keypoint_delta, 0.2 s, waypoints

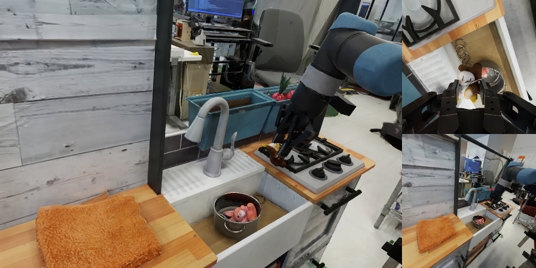R 235 290 576, -21 97 7, 21 12 -97, 30. Camera 411, 6 44 89, 99 -14 0

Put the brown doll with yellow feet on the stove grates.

R510503543578497521571494582
